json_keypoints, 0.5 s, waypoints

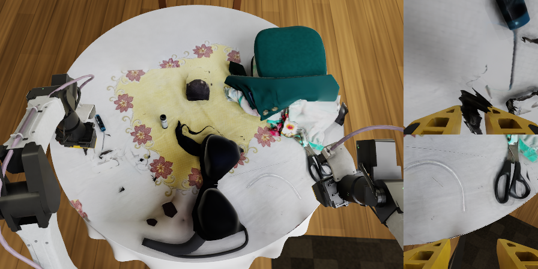R 286 -263 153, 36 18 -92, 43 -90 0, 38. L 412 384 40, -1 0 -100, 1 -100 0, 18. Camera 32 34 904, 45 1 -90, 5 -100 1
{"right": {"points": [242.2, -284.4, 263.1, 273.1, -236.9, 153.4, 298.4, -289.4, 153.3]}, "left": {"points": [412.6, 384.6, 160.1, 411.8, 365.5, 40.1, 411.6, 403.3, 40.0]}}

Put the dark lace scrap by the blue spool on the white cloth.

{"right": {"points": [242.1, -284.2, 263.1, 273.1, -236.8, 153.3, 298.5, -289.6, 153.3]}, "left": {"points": [333.6, 356.7, 159.5, 332.7, 338.6, 39.6, 332.5, 374.5, 39.5]}}
